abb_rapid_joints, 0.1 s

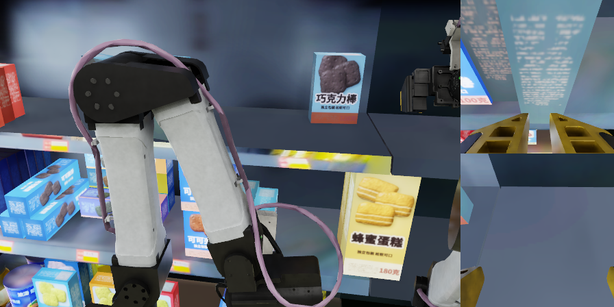R joints -17 52 65 -48 -16 -11, 274 -248 319, 84 3 -55, 4 -100 0, 94. L joints -87 88 18 -12 -68 -81, 162 45 51, 93 -1 -37, -1 -100 0, 15. Camera -401 4 487, 91 15 -38, 16 -99 0
T_ROB_R: MoveAbsJ [-17.3,51.9,64.9,-47.8,-16.1,-11.2], vmax, fine, tool0;
T_ROB_R: g_MoveTo 94.4;
T_ROB_L: MoveAbsJ [-87.2,88.5,18.5,-11.6,-68.2,-81.0], vmax, fine, tool0;
T_ROB_L: g_MoveTo 15.0;

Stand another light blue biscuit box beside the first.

T_ROB_L: MoveAbsJ [-87.5,88.9,18.4,-11.0,-69.1,-80.8], vmax, fine, tool0;
T_ROB_L: g_MoveTo 13.7;
